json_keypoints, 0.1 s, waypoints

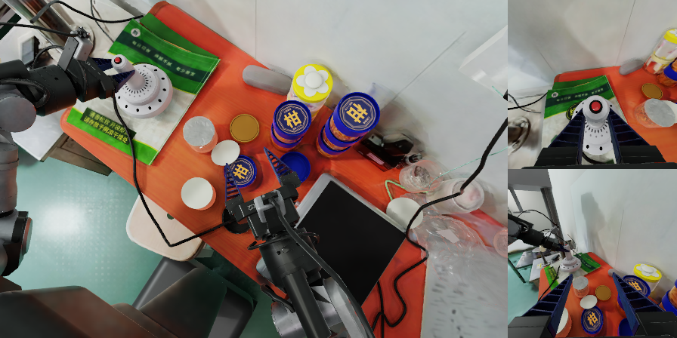R 394 16 317, 57 82 -11, 82 -57 0, 78. L 459 411 198, 83 -17 -54, -20 -98 -1, 38. Camera 293 -59 885, 16 10 -98, 52 -85 0
{"right": {"points": [325.6, -81.7, 329.7, 353.7, 44.1, 317.2, 433.9, -11.8, 317.0]}, "left": {"points": [359.8, 430.8, 263.0, 453.1, 382.3, 198.3, 464.8, 439.3, 198.5]}}

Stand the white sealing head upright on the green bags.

{"right": {"points": [325.3, -81.3, 330.7, 353.8, 44.5, 318.1, 433.9, -11.8, 317.8]}, "left": {"points": [360.3, 451.0, 228.3, 458.2, 426.2, 162.8, 461.2, 446.0, 162.7]}}
